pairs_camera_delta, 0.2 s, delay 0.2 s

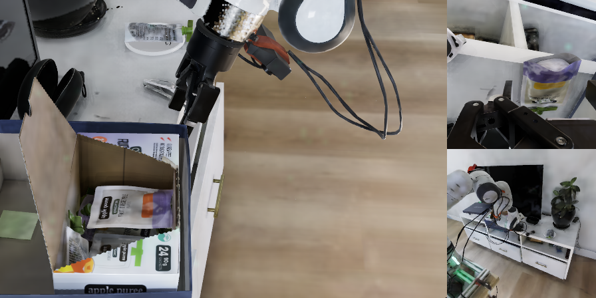R -72 -43 1169, -42 80 42, 19 53 -83, 81. Camera 747, 0 -78 -63

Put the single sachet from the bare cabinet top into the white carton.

position x=-24 y=+9 z=-4 rotation rx=+0.2 ry=-1.7 rz=+1.2 grip=+1
